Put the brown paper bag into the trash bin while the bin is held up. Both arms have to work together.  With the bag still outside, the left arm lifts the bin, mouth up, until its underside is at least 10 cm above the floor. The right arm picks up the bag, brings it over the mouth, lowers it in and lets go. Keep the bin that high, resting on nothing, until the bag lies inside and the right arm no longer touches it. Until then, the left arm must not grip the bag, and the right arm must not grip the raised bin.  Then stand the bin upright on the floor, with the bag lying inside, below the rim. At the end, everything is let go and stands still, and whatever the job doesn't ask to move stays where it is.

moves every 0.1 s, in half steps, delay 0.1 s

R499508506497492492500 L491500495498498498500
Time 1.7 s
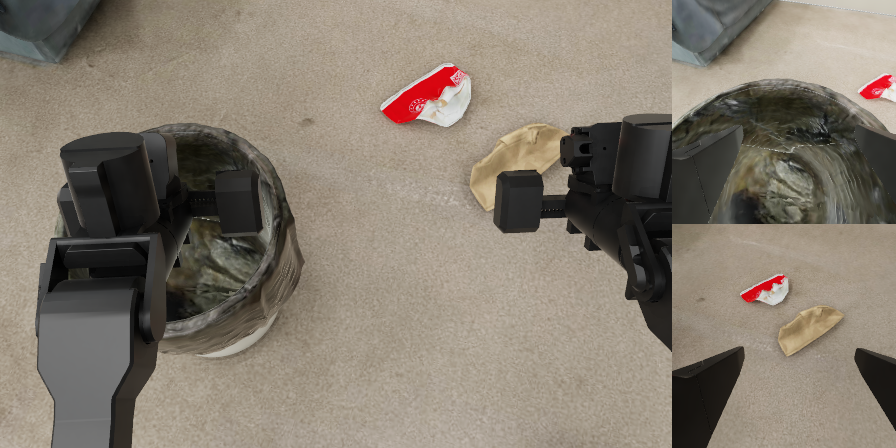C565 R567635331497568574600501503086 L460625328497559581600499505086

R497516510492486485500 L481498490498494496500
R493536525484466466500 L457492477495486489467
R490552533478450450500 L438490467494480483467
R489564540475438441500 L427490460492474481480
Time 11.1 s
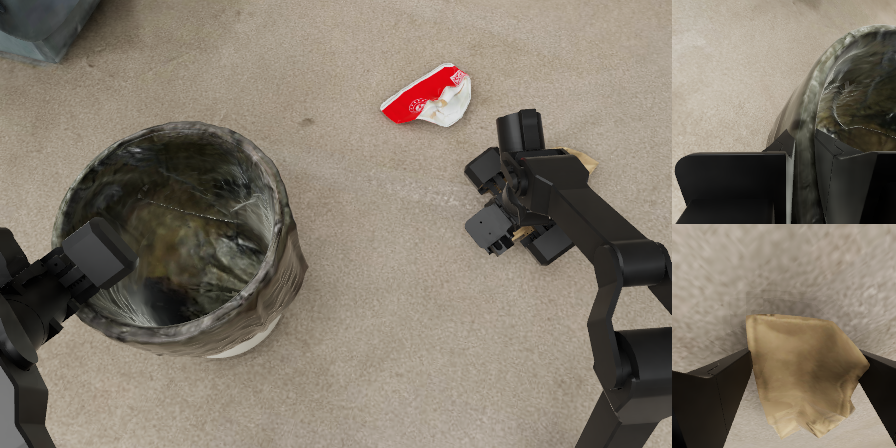C565 R573693350519594529444486582070 L429637306490574566582469548005

R484350468515512528500 L566400512502528500495
R484348464517512528500 L574402515504532500495
R485350459519514528500 L584418516504536502495
R483352458522512530500 L591428518504540504495
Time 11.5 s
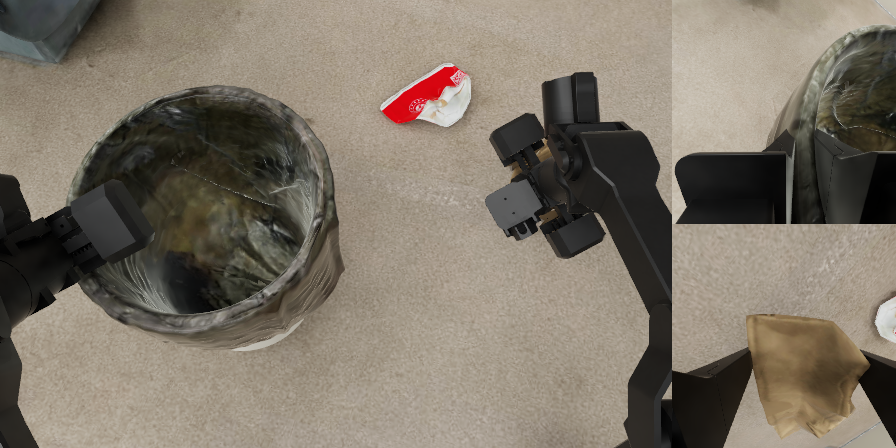C565 R571661343503592539458466584070 L444616310505573569591468527005

R482352454526512529500 L597442517505544505495
R478352452526512529500 L597450517505546505495
R476354448528512531500 L599462517505546505495
R473356445530512531500 L601470516505548505495
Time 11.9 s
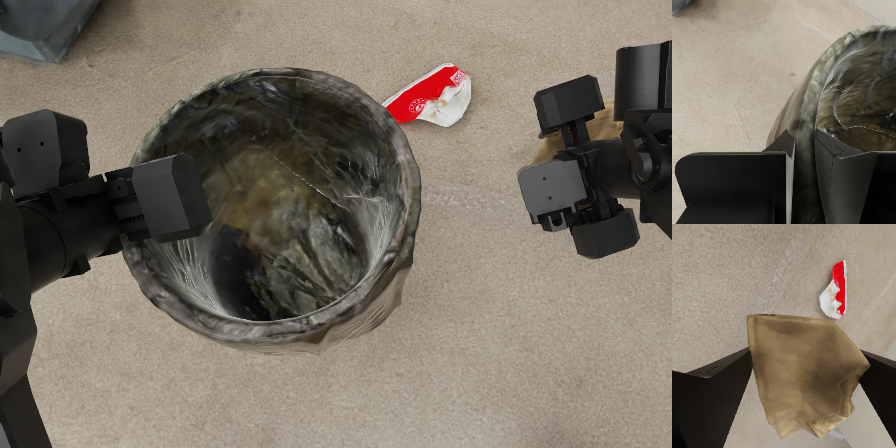C565 R567631335489583555474444579070 L463606314524571566596471496005

R473358441532510532500 L600480514505548507495
R469360439532510532500 L600484512507548507495
R466362434532508536500 L602490510507546507495
R464362430533506538500 L602494508507546507495
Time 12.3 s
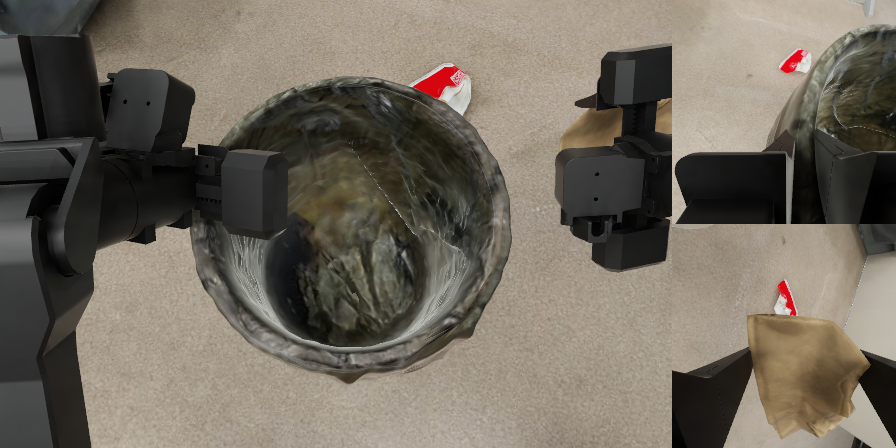C565 R561603323478565573496425566070 L484603317542570558590476464005

R461366426531502541500 L591500505505542507495
R459372422531500543500 L579502503505536507495
R456378415528496549500 L552500500505522505495
R455382411524494554500 L530500500502512504495
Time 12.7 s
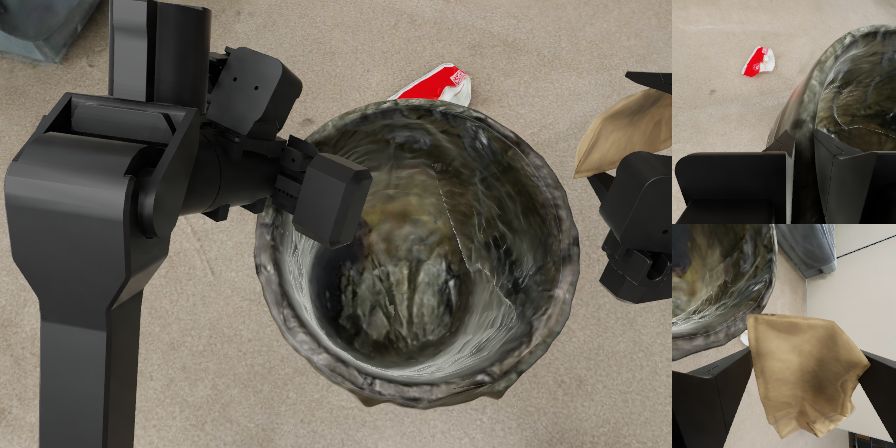C565 R554579311465542584518415550070 L499603318551571549580481443005

R453392409517488560500 L510500501
R453400409512484565500
R454426417496480569500
R455446423482476573500
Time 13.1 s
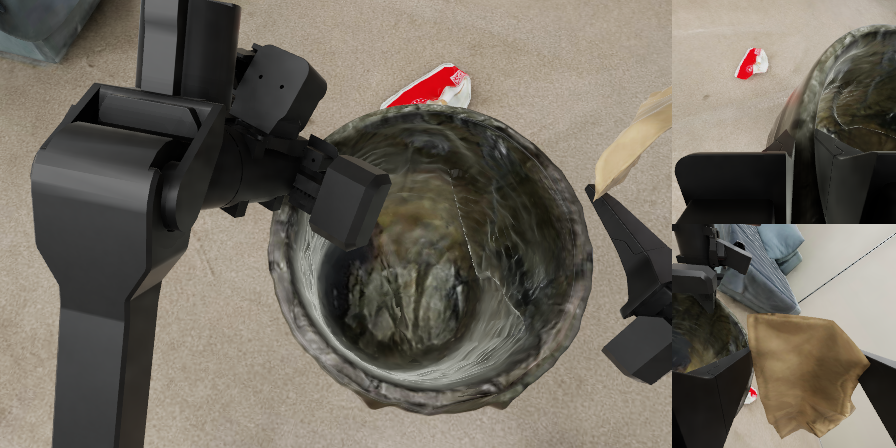C565 R543557291445512583553428546070 L502603318552571547578483440005

R460488448462476569500
R460520470447478563500
R463556494439486545500
R465578508437490532500
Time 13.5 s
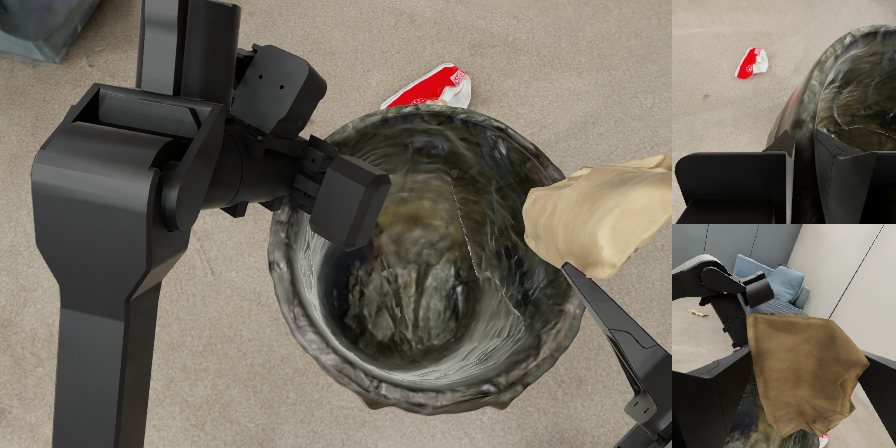C565 R536558281431508572568474569070 L502603318552571547578483440005

R473596525442498517500
R475600525449500508500
R481596528459504497500
R487588530469506490500
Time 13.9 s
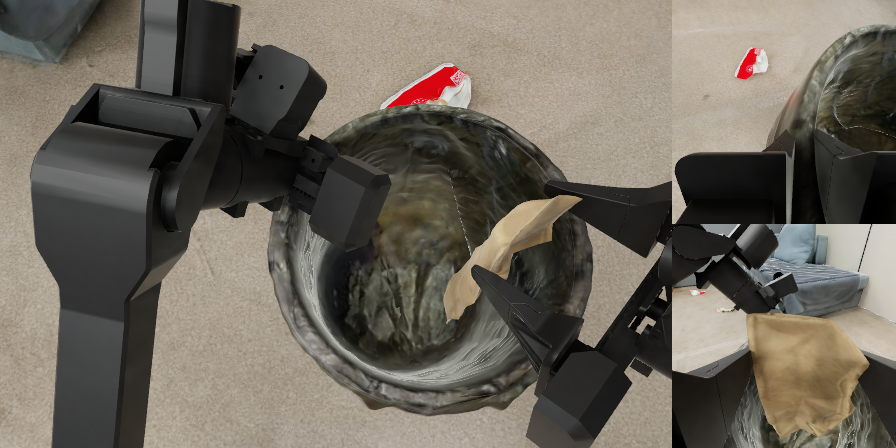C565 R529579288430531564569505572070 L501603318552571547578483440005

R493558523483504490500
R494534517491500493500
R497514508
R498506502
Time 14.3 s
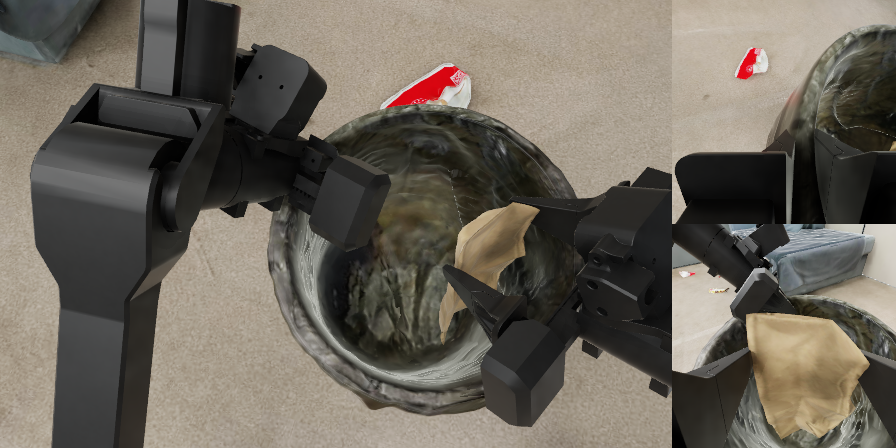C565 R529588292433541562570507571070 L501603318552571547578483440005

hold
hold
hold
R499506506502500496500
R498514514503498490500
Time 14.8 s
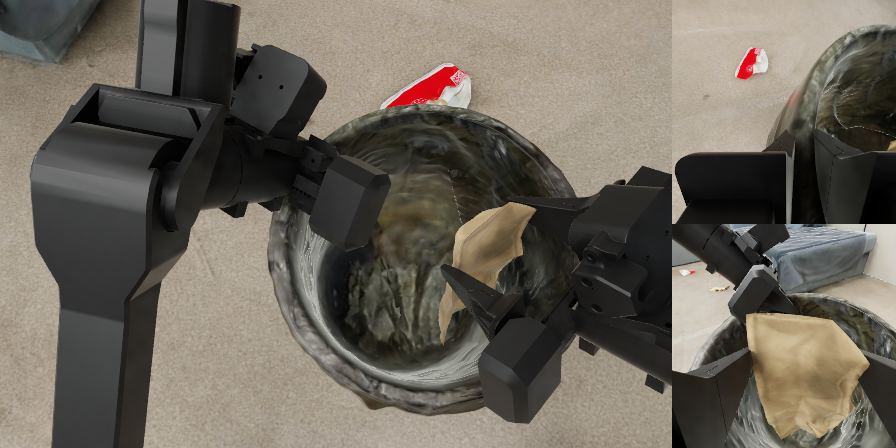C565 R528588292433541562570507571071 L501603318552571547578483440005

R489530529510492479500
R483542542514486468500
R469546542518478468500
R460540539523476471500
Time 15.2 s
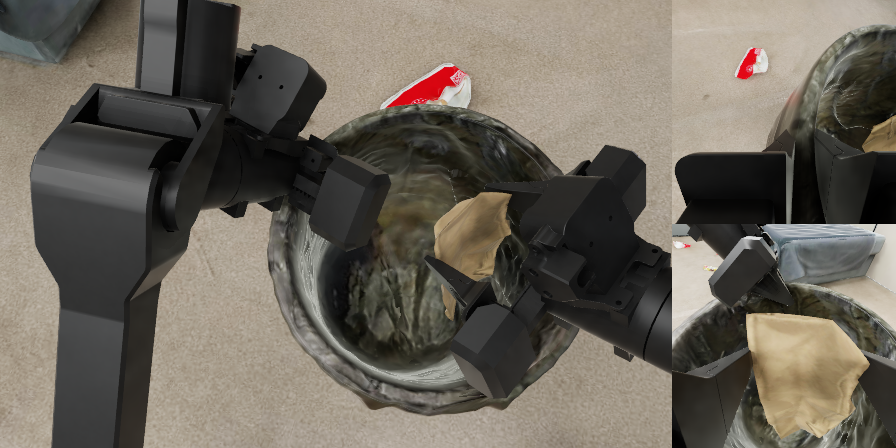C565 R525595299435547560562488577071 L501603318552571547578483440005

R449540530522476481500
R444538523519476490500
R447540514508482501500
R455540507501486510500
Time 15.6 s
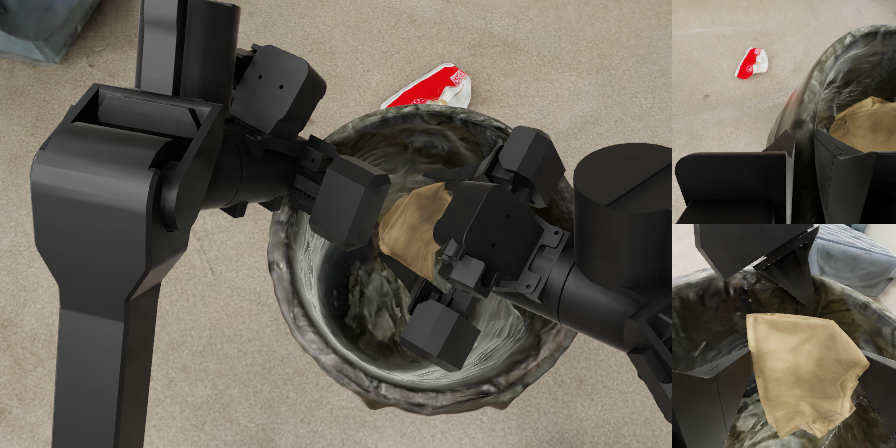C565 R515603304430546554547473584071 L501603318552571547578483440005

R468538502492494515500
R482532500484500518500
R492518501487502514516
R496512500493502507516
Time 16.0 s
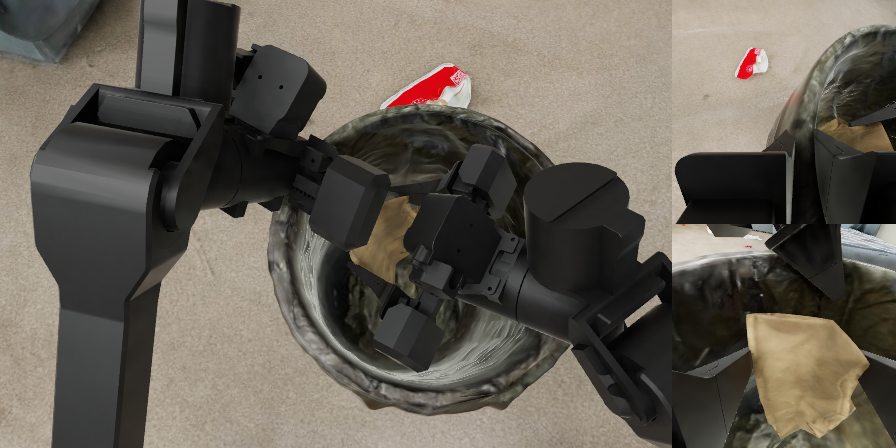C565 R510610304424542550549486586075 L501603318552571547578483440005

R500504500498500502510
hold
hold
hold
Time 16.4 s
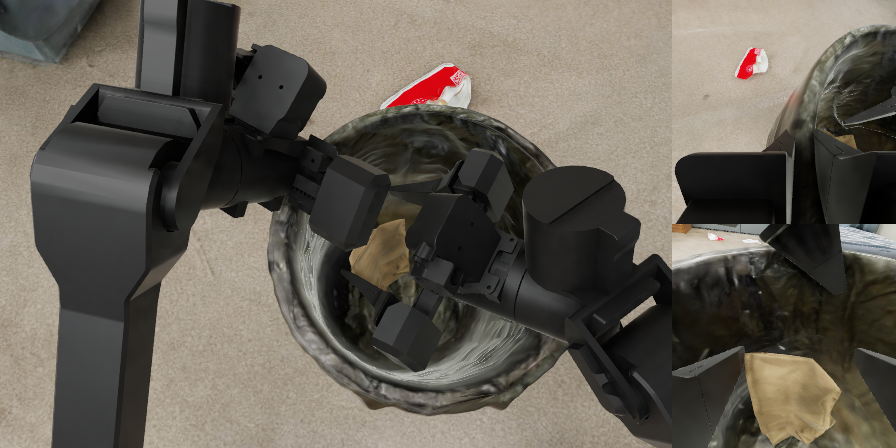C565 R510611304424542550549486586086 L501603318552571547578483440005

hold
R502492498505500495500
R504484500511498489500
R526462497512502482500
R548444496512508479500
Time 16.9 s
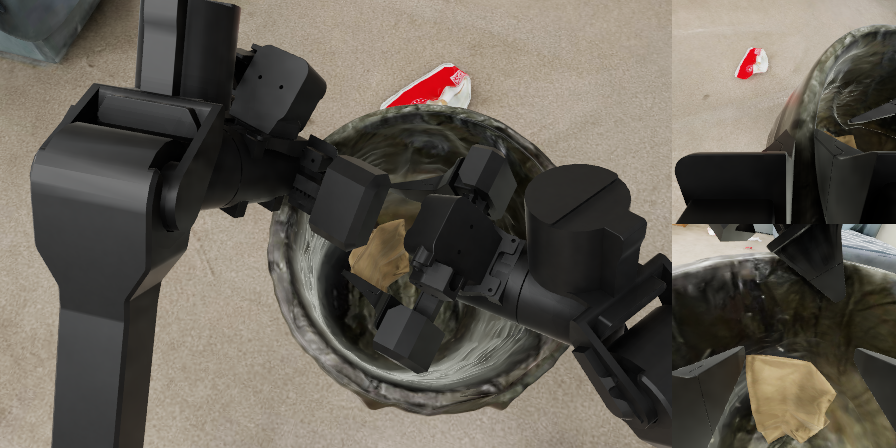C565 R511608304426543551548480586086 L501603318552571547578483440005

R566438482495520495500
R573444469477530511500
R557442451469528528500 L498508500498498498495
R539436435470520538500 L496520502496494498495
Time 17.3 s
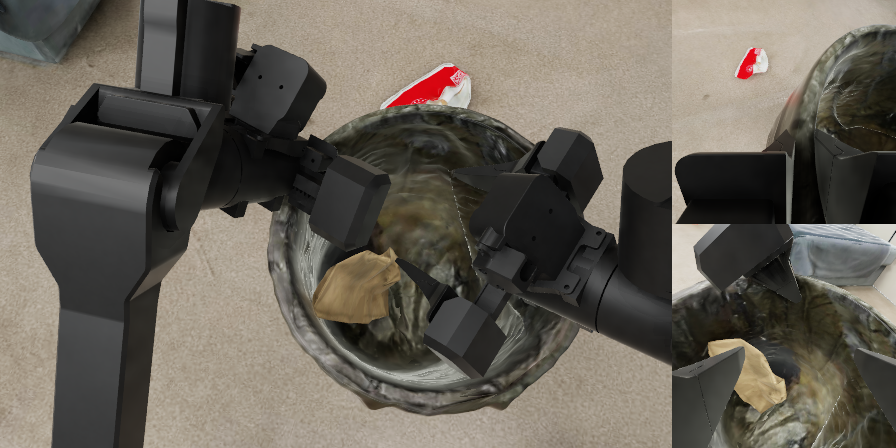C565 R525595298435548559562489577086 L501604318552571547578482440005

R540446447482522536500 L490548503489488495495
R550454464491530529500 L486568504485482494495
R572480500500544514500 L482586504483478492495
R588500526504554504500 L484588504485480492495
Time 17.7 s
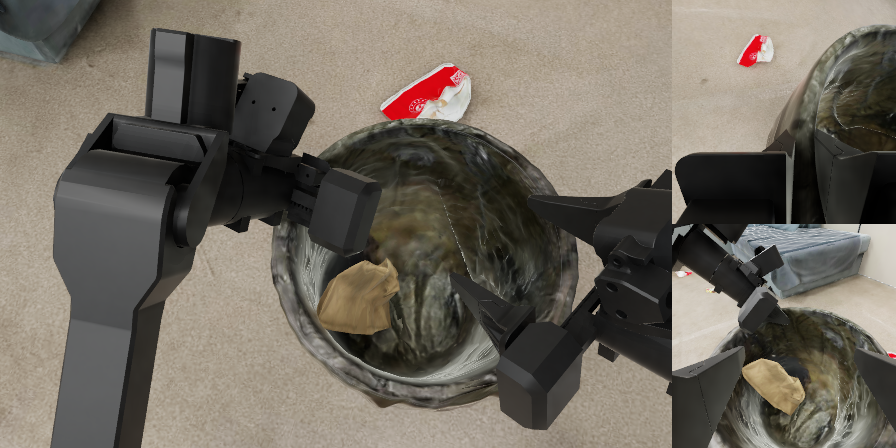C565 R535585291439539569577509563086 L499616318549573547584475451005

R597514533505558495500 L486588502489484493495
R596516529505558493500 L488586503491486495495
R589514520503552494500 L492574501496490496495
R578514513503544494500 L494566501498494498495
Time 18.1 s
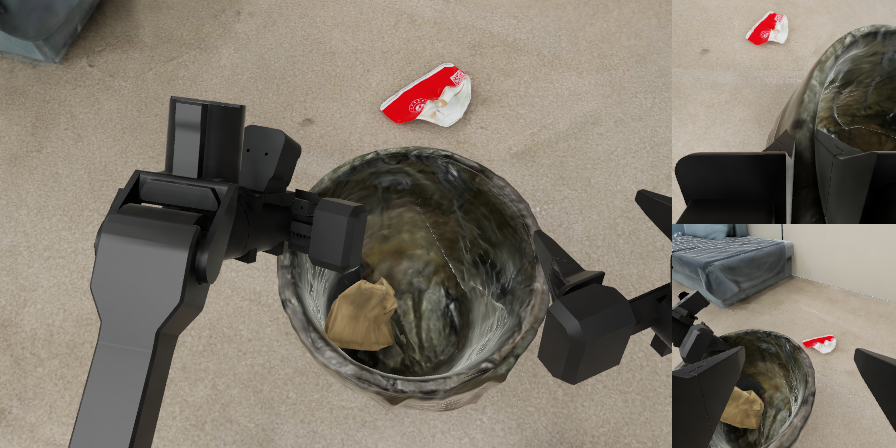C565 R554588297473538588596503529086 L496633318547574547587469462005

R551510506502528496500 L498550500
R531506504502516498500 L500540500
R512502501502506500500 L500524500500498500540
R504502500 L500512500500498498540
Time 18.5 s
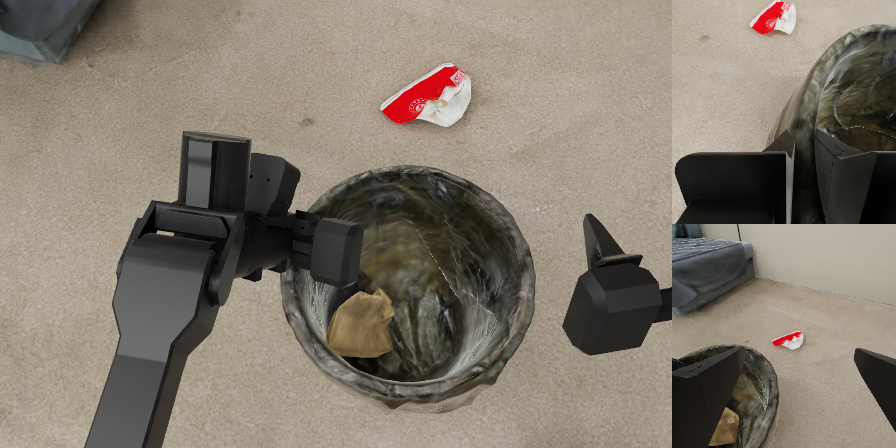C565 R562590298486537592599501515086 L496641318547574548587469463012

L500504500500500498540
L498504500498500500519
L500504500
hold
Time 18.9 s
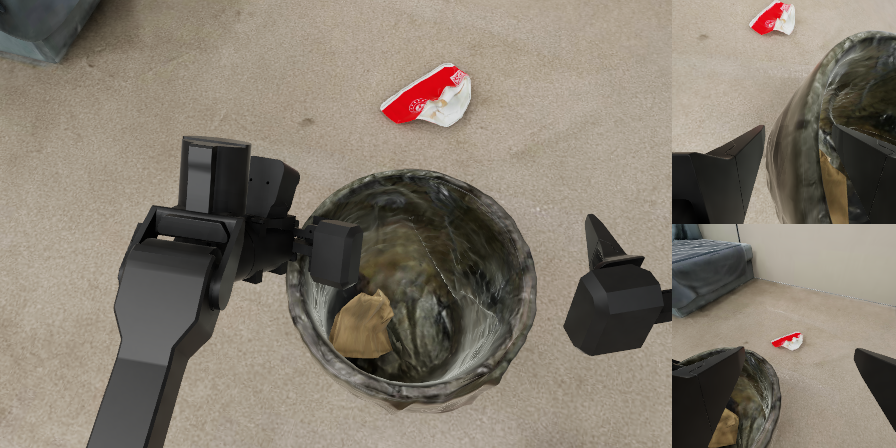C565 R562590298485537592599501515086 L496640318548573548587468463052

hold
L500504500
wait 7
L498492500
L498480500
L500460500
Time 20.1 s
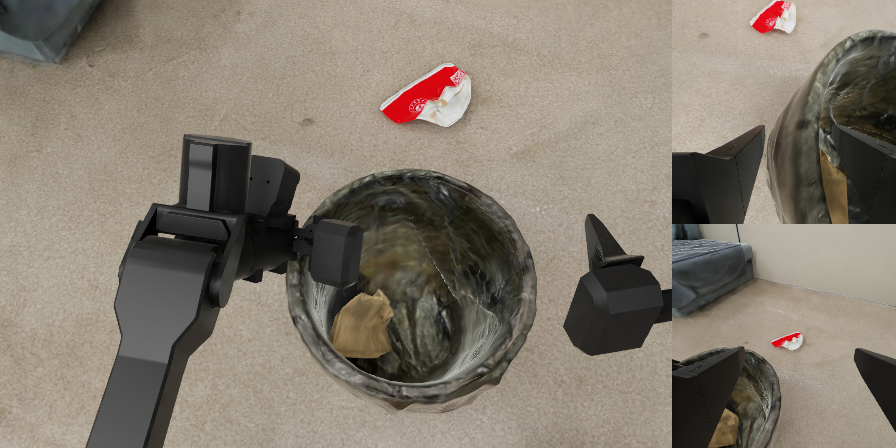C565 R562590298485537592599501515086 L496639318547574548587468463052

L502442500
L500436498
L500438498
L500452500
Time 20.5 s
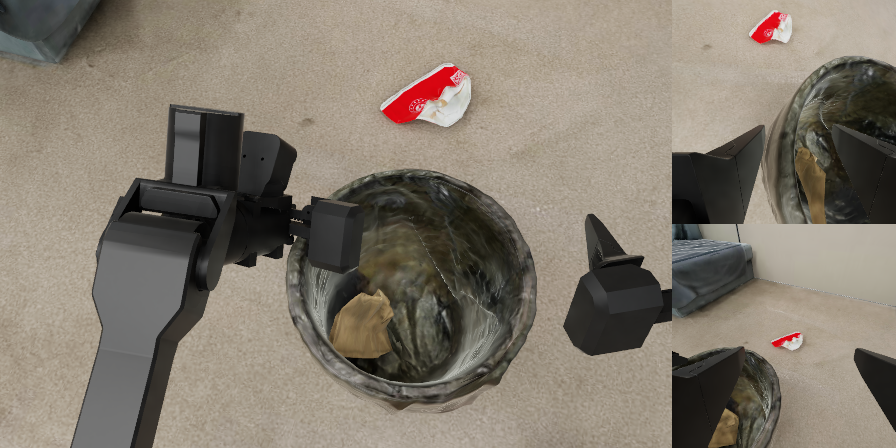C565 R562590298485537592599501515086 L496628318547574548587468463052

L500468500
L500486500
hold
hold
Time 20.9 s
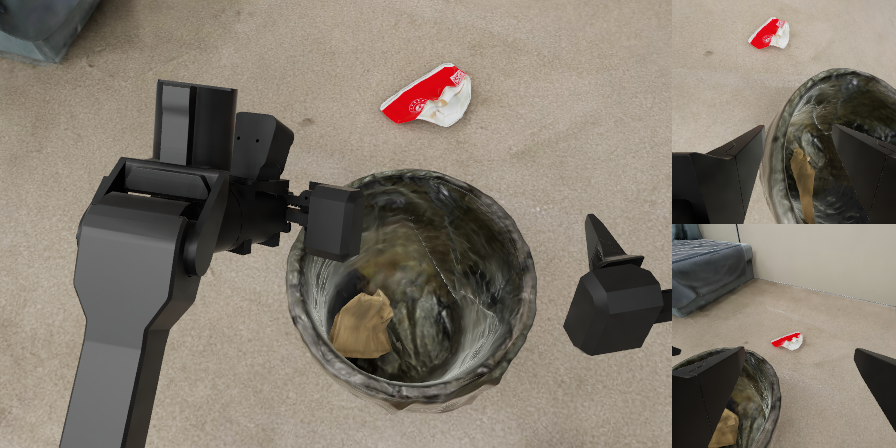C565 R562590298485537592599501515086 L496623318547574548587468463052

hold
hold
hold
hold
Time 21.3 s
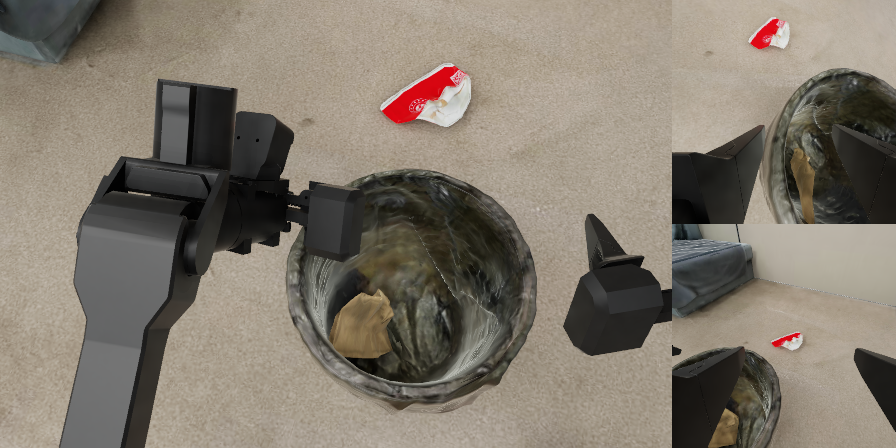C565 R562590298485537592599501515086 L496623318547574548587468463052

hold
hold
hold
hold
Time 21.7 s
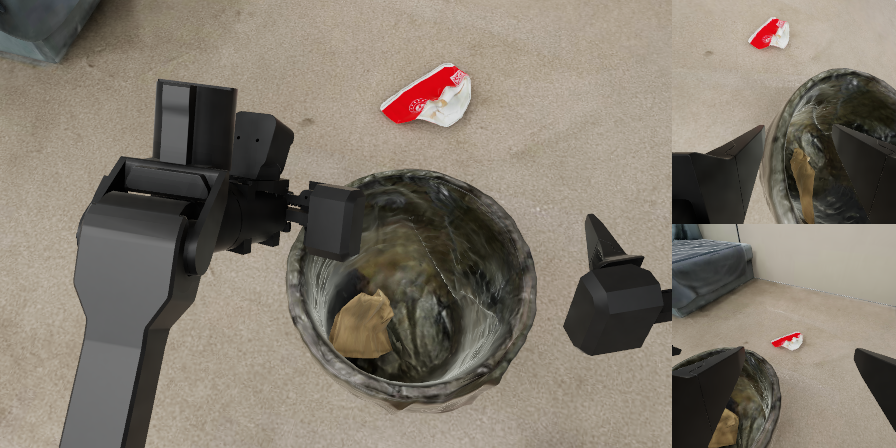C565 R562590298485537592599501515086 L496623318547574548587468463052

hold
hold
hold
hold
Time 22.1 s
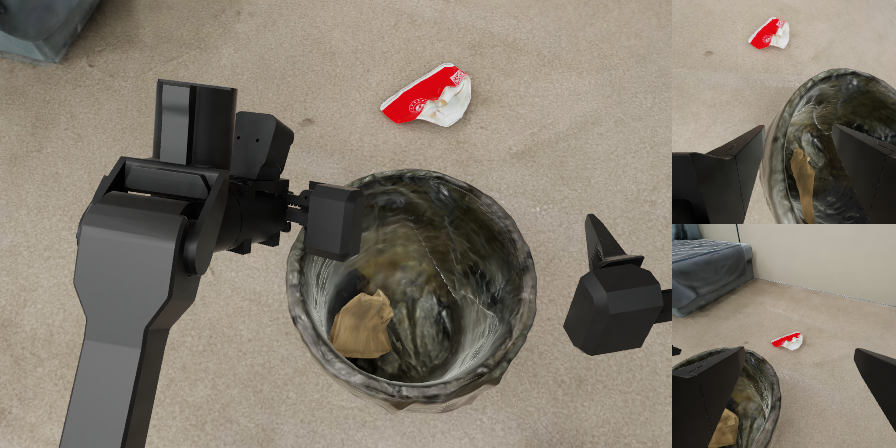C565 R562590298485537592599501515086 L496623318547574548587468463052

done
